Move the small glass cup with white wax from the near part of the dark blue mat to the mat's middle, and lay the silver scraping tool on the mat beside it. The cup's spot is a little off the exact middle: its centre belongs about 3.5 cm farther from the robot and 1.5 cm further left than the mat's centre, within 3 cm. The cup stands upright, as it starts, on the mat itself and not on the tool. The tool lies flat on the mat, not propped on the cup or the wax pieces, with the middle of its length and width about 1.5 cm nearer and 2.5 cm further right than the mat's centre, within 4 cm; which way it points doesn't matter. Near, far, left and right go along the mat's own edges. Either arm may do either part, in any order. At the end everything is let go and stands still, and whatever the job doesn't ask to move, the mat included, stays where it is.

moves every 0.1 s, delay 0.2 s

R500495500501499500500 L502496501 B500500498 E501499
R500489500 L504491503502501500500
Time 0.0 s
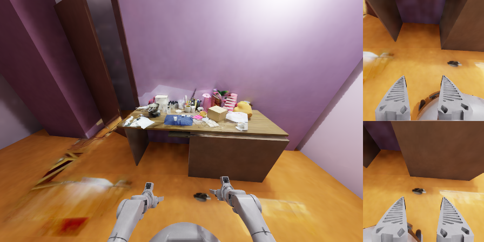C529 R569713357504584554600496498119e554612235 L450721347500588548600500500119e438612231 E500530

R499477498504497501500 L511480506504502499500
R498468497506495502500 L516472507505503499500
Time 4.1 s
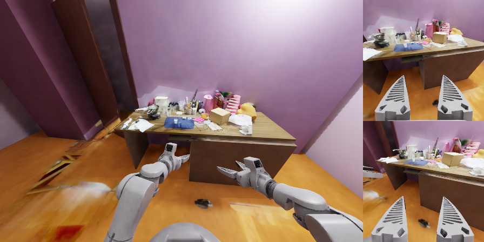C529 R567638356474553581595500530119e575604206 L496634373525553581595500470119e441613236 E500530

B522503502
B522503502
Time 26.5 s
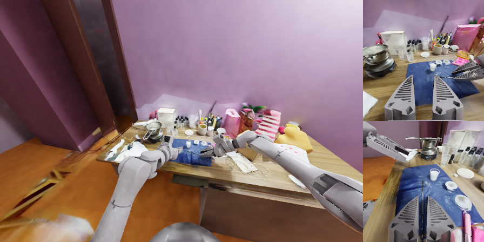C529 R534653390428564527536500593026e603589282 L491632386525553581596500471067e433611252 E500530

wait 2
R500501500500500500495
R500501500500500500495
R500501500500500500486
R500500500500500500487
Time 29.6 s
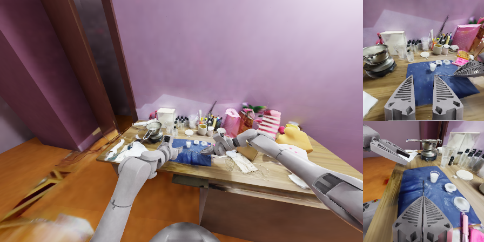C529 R534649389428564527536500593000e604589282 L491632386525553581596500471067e433611252 E500530

R473504512
R469503514
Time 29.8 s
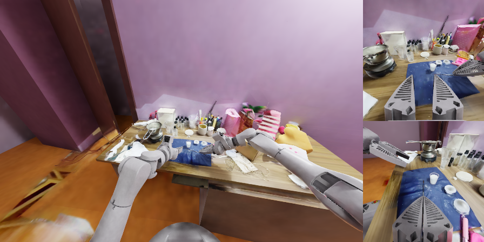C529 R532648391428563527536501593000e603589283 L491632386525553581596500471067e433611252 E500530

R469503514
R479507509
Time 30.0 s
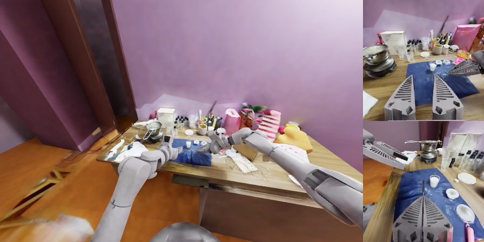C529 R526649393428564527536501593000e599589286 L491632386525553581596500471067e433611252 E500530

R490512505
R497513501
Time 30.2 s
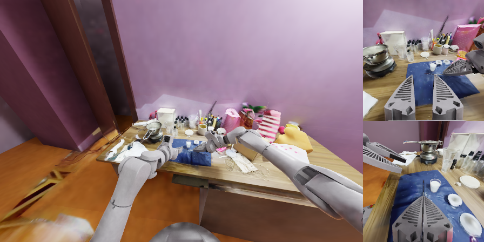C529 R521649396428563527536501593000e596590289 L491632386525553581596500471067e433611252 E500530

R498509500
R499507499
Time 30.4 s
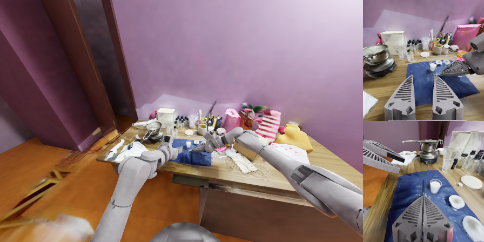C529 R519651396428563527536501593000e594590290 L491632386525553581596500471067e433611252 E500530

R499506499
R499505499
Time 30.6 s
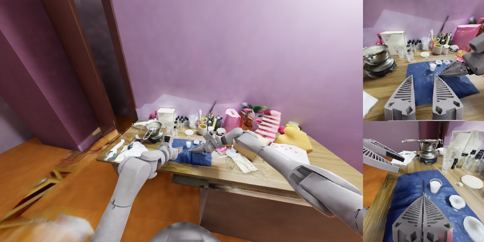C529 R519652397428563527536501593000e594590290 L491632386525553581596500471067e433611252 E500530

R499505499
R500504499
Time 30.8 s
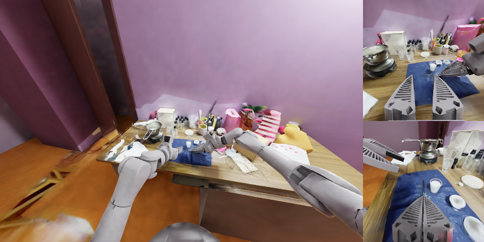C529 R519652397427563527536501593000e594590290 L491632386525553581596500471067e433611252 E500530

R500504499
R500503499
R500502499
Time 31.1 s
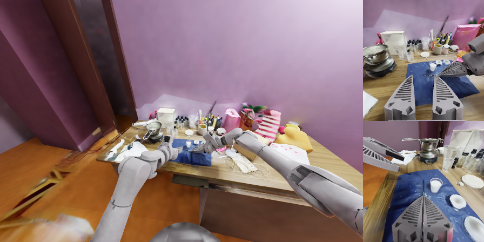C529 R519652397428564527536501593000e594590290 L491632386525553581596500471067e433611252 E500530

hold
hold
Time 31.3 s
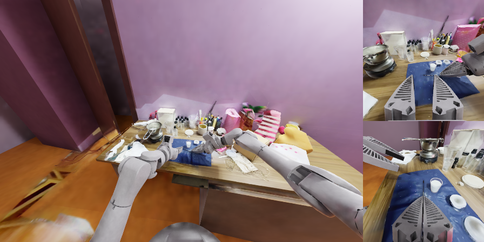C529 R519653397428564527536500593000e594590290 L491632386525553581596500471067e433611252 E500530

R500500500500500500518
R500500500500500500518
R500499500500500500518
R500498500500500500507
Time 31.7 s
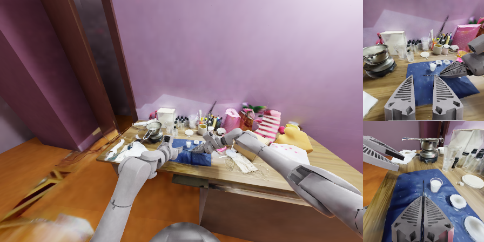C529 R519653397428564527536500593010e594590290 L491632386525553581596500471067e433611252 E500530

R501493499
R503489499
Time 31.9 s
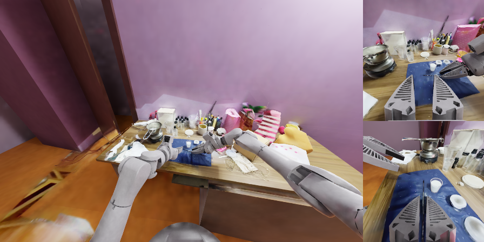C529 R519653396428564527535500594020e594590290 L491632386525553581596500471067e433611252 E500530

R509479498499500500505
R513469497499501501505
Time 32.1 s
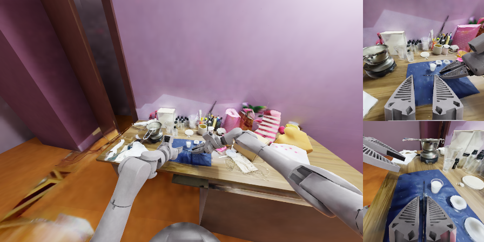C529 R519652396428564527535500594022e594590290 L491632386525553581596500471067e433611252 E500530

R518464497500501501517
R521466493500500500515
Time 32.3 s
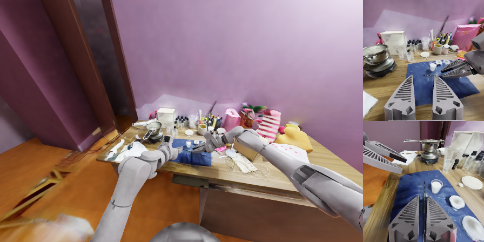C529 R521647395428564527535500594024e596589289 L491632386525553581596500471067e433611252 E500530

R517478493499500500513
R512486495499501500507
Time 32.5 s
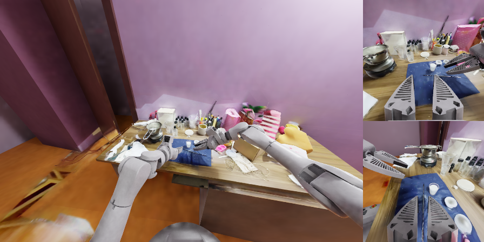C529 R524640395428564527535500594035e600587289 L491632386525553581596500471067e433611252 E500530

R506492498
R503496499
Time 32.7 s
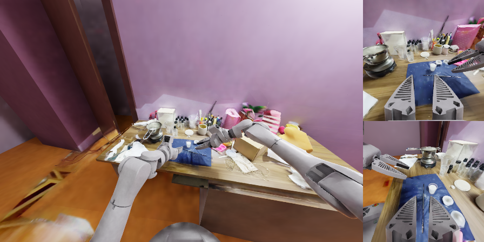C529 R527636394428564527535500594043e603585288 L491632386525553581596500471067e433611252 E500530

R501498499
R500498499
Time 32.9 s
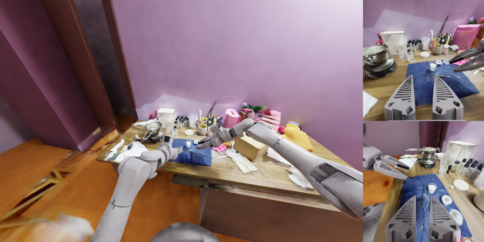C529 R528635393429565527535500594044e604585288 L491632386525553581596500471067e433611252 E500530

R500498499
R500498499
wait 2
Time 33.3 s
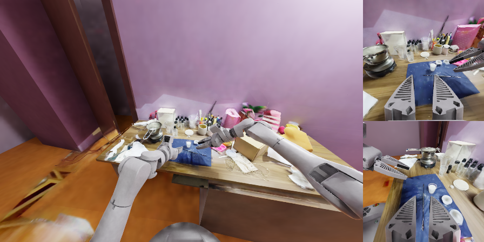C529 R528635393429565527536500593044e604585287 L491632386525553581596500471067e433611252 E500530

hold
hold
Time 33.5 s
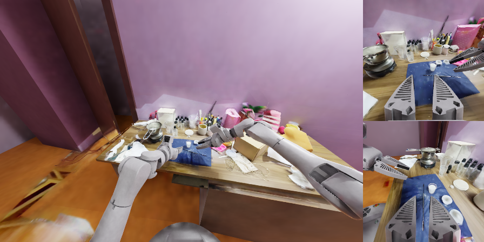C529 R528635393428564527536500593044e604585287 L491632386525553581596500471067e433611252 E500530

hold
hold
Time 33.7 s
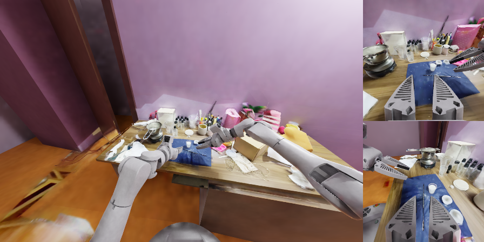C529 R528635393428564527536501593044e604585287 L491632386525553581596500471067e433611252 E500530

hold
hold
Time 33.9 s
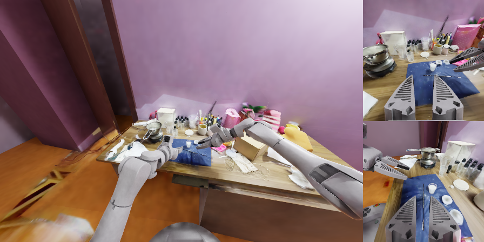C529 R528635393428564527536501593044e604585287 L491632386525553581596500471067e433611252 E500530

hold
hold
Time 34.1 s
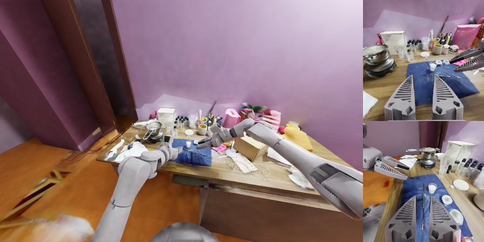C529 R528635393428564527536501593044e604585287 L491632386525553581596500471067e433611252 E500530

hold
hold
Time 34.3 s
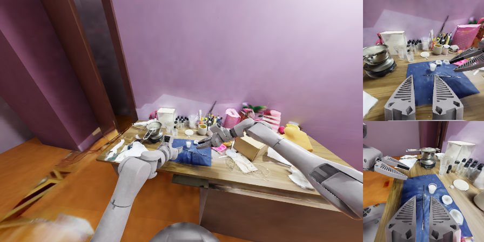C529 R528635393428564527536501593044e604585287 L491632386525553581596500471067e433611252 E500530

hold
hold
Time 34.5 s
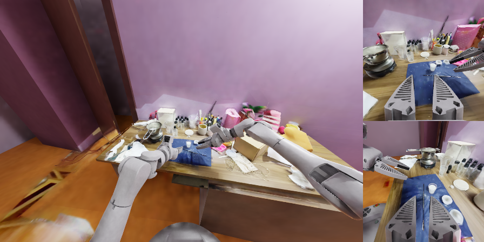C529 R528635393428564527536501593044e604585287 L491632386525553581596500471067e433611252 E500530

done
